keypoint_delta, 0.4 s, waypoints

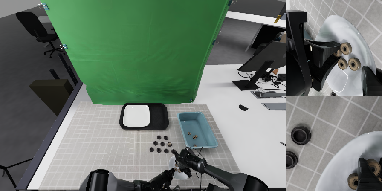R 229 855 200, 15 99 6, 44 -1 -90, 20. L 156 842 154, 63 67 40, -55 74 -37, 3. Camera 923, -1 72 69, 100 2 0

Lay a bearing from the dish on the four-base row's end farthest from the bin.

R500486500505501490494501511 L500498500504496502499502499
